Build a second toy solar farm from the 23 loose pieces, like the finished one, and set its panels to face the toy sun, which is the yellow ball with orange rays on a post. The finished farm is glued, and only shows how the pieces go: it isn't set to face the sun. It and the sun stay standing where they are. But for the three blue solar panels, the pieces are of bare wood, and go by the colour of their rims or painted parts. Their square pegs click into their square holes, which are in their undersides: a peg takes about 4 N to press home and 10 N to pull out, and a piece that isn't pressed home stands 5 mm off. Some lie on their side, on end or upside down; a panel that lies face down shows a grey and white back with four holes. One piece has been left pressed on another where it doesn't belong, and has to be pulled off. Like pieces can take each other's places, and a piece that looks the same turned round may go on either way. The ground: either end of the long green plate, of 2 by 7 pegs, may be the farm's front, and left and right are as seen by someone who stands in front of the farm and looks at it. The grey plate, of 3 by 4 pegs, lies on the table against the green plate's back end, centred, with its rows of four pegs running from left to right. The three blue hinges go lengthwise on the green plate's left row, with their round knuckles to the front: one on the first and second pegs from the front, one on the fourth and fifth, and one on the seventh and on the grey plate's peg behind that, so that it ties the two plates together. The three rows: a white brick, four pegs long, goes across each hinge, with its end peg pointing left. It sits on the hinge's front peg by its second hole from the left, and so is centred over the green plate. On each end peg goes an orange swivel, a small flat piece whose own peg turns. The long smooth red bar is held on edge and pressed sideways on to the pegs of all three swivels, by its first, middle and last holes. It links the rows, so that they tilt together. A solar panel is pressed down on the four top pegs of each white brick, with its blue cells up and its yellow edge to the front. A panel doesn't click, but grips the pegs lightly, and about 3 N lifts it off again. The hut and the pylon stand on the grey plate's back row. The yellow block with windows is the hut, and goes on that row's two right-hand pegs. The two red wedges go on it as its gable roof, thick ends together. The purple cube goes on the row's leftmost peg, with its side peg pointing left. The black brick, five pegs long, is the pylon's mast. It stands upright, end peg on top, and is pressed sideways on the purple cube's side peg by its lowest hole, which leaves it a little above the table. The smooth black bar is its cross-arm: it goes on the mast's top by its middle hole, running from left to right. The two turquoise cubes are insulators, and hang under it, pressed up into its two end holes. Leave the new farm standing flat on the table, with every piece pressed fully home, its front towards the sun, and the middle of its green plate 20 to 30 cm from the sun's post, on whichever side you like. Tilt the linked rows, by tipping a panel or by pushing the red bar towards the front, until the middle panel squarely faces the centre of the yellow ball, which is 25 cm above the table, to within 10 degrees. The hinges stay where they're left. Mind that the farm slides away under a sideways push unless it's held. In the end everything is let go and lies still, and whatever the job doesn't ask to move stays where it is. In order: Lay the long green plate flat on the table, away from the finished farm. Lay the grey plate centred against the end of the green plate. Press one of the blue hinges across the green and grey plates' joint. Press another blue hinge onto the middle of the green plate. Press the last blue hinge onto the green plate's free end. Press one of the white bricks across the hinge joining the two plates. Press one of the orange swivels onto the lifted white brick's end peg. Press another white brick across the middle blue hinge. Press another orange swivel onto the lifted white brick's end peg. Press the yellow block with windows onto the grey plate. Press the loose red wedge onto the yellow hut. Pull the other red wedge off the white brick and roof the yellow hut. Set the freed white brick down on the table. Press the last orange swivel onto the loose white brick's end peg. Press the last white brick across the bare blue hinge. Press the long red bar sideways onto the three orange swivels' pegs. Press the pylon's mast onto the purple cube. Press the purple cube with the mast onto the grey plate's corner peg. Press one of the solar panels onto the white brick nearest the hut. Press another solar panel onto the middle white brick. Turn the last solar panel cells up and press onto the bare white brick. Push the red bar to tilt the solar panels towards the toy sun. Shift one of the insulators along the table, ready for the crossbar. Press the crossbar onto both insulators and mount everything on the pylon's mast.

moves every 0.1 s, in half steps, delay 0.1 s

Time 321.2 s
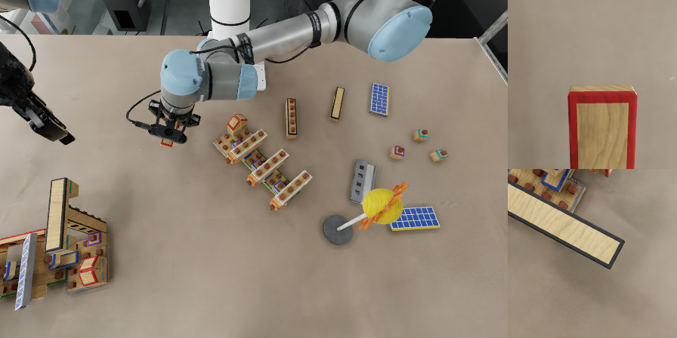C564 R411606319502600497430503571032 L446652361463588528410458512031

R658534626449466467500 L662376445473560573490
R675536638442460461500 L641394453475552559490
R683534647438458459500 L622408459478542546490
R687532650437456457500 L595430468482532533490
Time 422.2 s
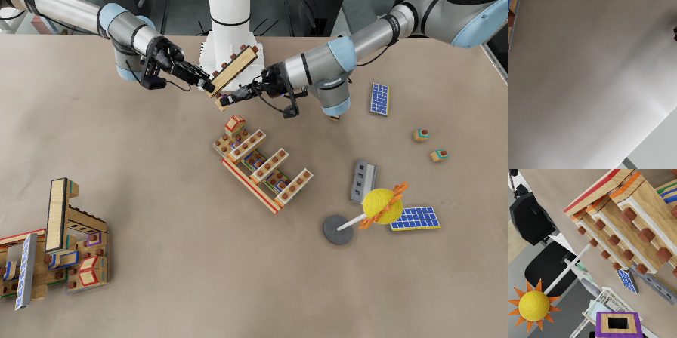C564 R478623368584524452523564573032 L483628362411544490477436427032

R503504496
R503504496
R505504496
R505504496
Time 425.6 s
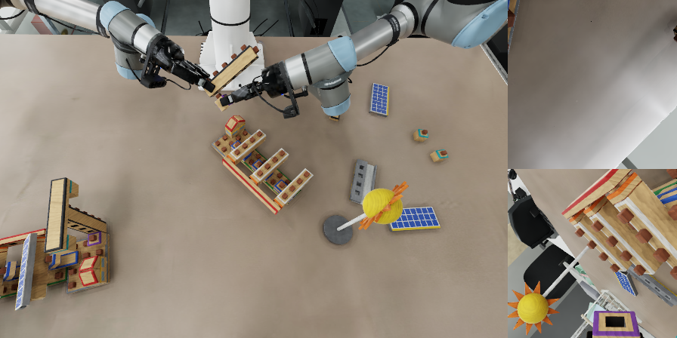C564 R478623369584525452523564574032 L483628362411544490477436427032

R503502496
hold
hold
hold
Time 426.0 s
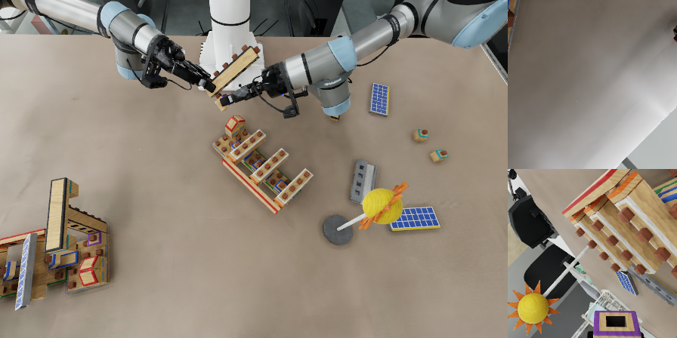C564 R479623369584525452523564574032 L483628362411544490477436427032

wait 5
R500500500
R501500497
hold
R503502496
R503502496
R503502496
R503502496
R503502496
hold
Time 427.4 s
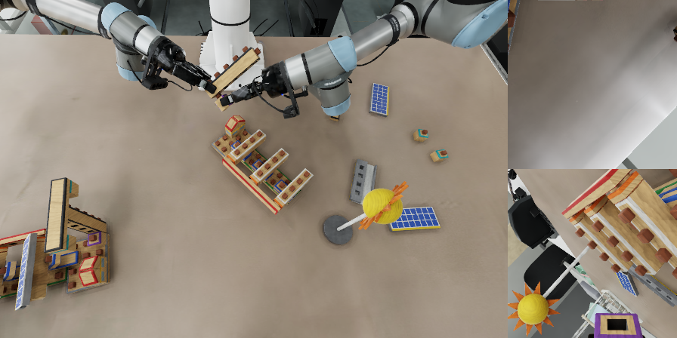C564 R479623368584525452523564574032 L483628362411544490477436427032

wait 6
R501502497
R505504496
R506504495
R507506492
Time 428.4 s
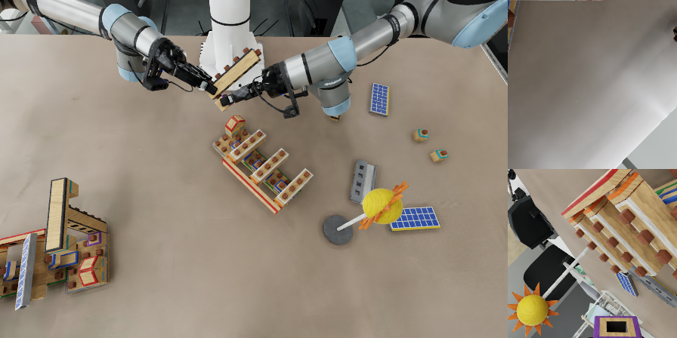C564 R480624367584525452523564574032 L483628362411544490477436427032

R507506492
R508506494
R508506494 L497500504
R506506495 L496498506
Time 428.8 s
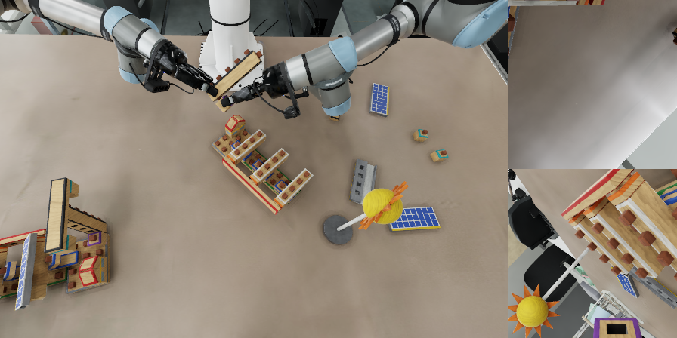C564 R480624366584525452523564574032 L484628362411544489477436427032

R506506495 L494498507
R506506495 L494496507
R505504496 L493494508
R505504496 L493494508
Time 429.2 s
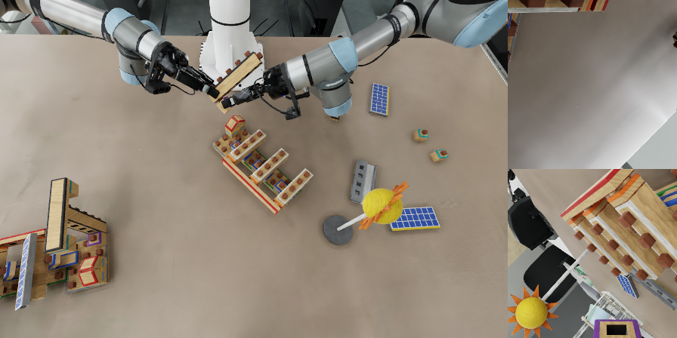C564 R481625366584525452523564574032 L484629361411545489477436427032

R500500500 L491492509
R500500500 L491492509
L491492509
L491492509
L489492510
L491492509
L491492509
L491492509
L491492509
L491492509
L491492509
L491492509
L491492509
L491492509
R499498503 L491492509
R497496504 L491492509
R495494504 L491492509
R494494507 L491492509
R494494507 L491494509
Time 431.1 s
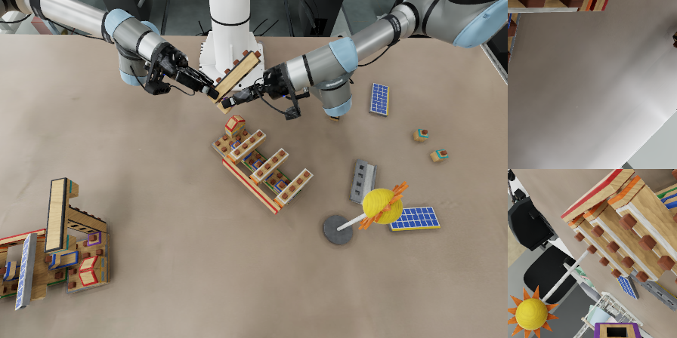C564 R481625365584525452523564574032 L484628361411545489477436427032

R494494507 L493496508
R496494506 L494496507
R498496505 L494496507
R500496504 L496498506
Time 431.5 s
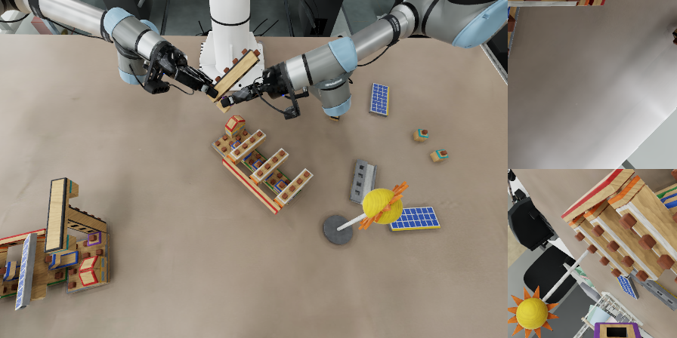C564 R480625366584525452523564574032 L484628362411544489477436427032

R499496503 L496498506
L497498504
L497498504
L497498504
L497500504
R499498503 L497500504
R498496505 L497500504
R498496505 L497500504
R498496505 L497500504
R499498503
hold
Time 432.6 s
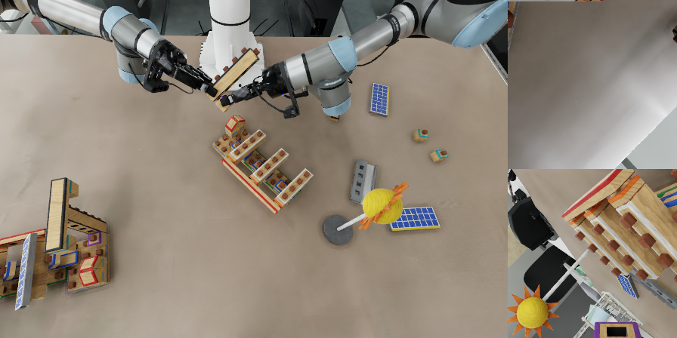C564 R480625366584525452523564574032 L483628362411544490477436427032

hold
hold
R499498503
R497498504
R497498504
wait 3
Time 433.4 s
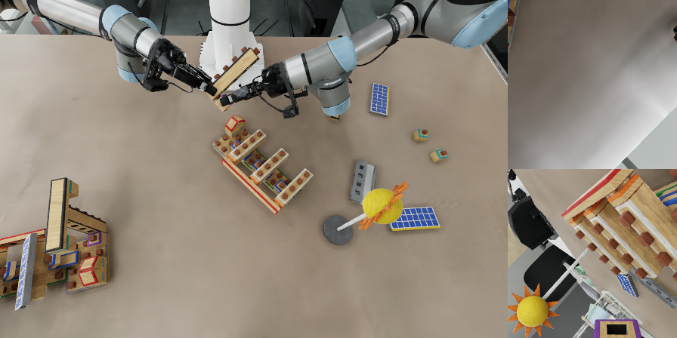C564 R479624367584525452523564574032 L483628363411544490477436427032

hold
R500500500
R498498501
R496496502
R497496504
R497496504
R497496504
R495498504
R495500504
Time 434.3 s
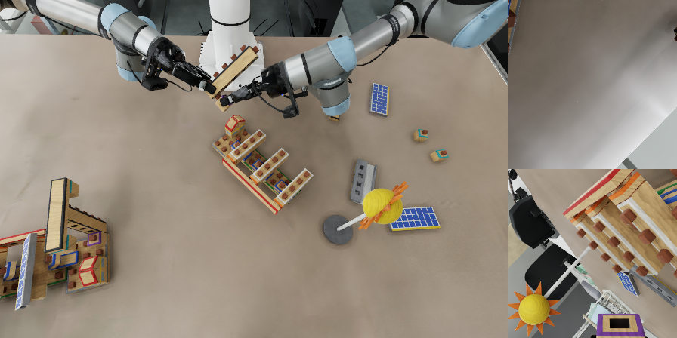C564 R479623368584525452523564574032 L483628362411544490477436427032

R495500504
R495500504
R496498506
R496500506
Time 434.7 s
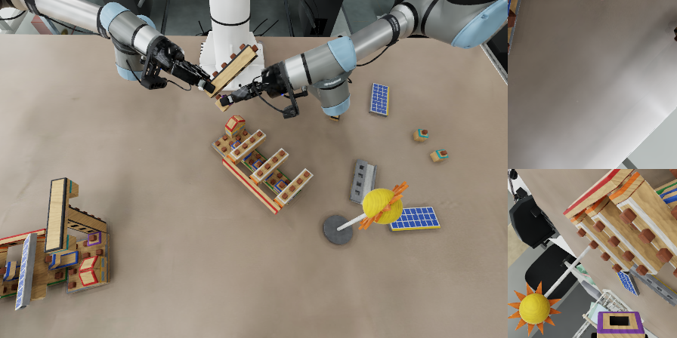C564 R478623368584525452523564574032 L483628362411544490477436427032

R497500504
hold
hold
hold
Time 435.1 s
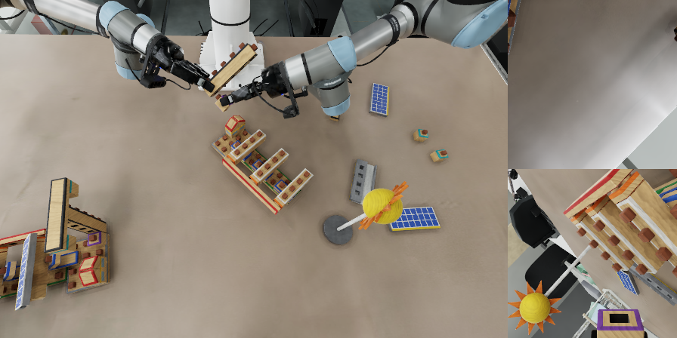C564 R478623369584525452523564574032 L483628363411544490477436427032

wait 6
R501502502498496496490
R501504502497494493490
R500504500497494495490
R501504497497492493490
R501504497496492491490
R501502497497494493490
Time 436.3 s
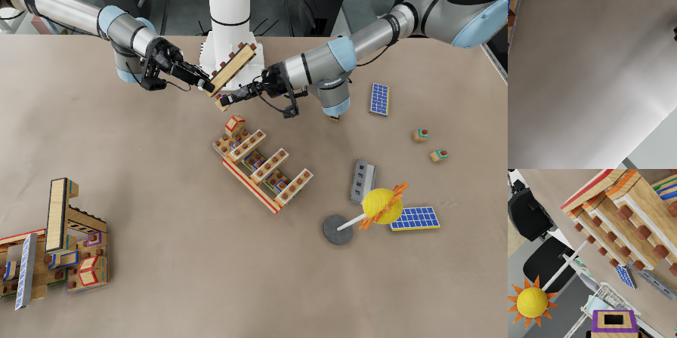C564 R478623369586523454523564574032 L483628363411544490477436427032

R503502496497496495490
R503500496
R503500496
R503500496
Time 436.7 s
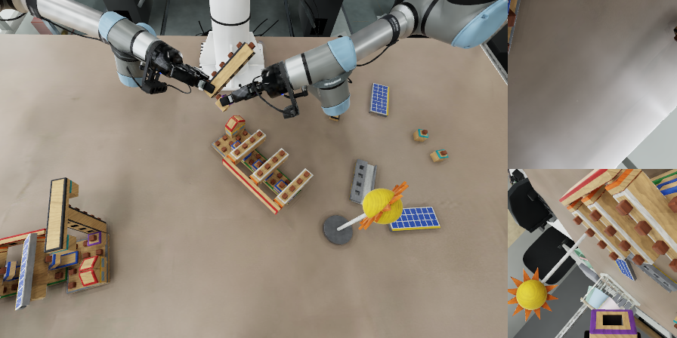C564 R478624369587520456523564573032 L483628363411544490477436427032

R503500496
hold
hold
hold
